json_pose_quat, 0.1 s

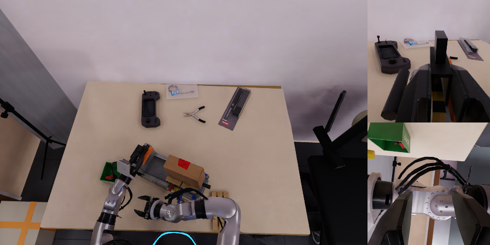R 216 164 161, 23 83 -51, -97 20 -13, 42. L 414 183 171, 92 -40 -1, -40 -91 13, 18. Camera 67 -24 1099, 48 3 -88, 5 -100 -1
{"right": {"position": [0.216, 0.164, 0.161], "rotation": [0.415, -0.574, 0.652, 0.270], "gripper": 0.042}, "left": {"position": [0.414, 0.183, 0.171], "rotation": [0.189, 0.703, -0.101, 0.678], "gripper": 0.018}}

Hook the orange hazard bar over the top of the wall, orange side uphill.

{"right": {"gripper": 0.041}, "left": {"position": [0.414, 0.184, 0.165], "rotation": [0.181, 0.704, -0.103, 0.679], "gripper": 0.000}}
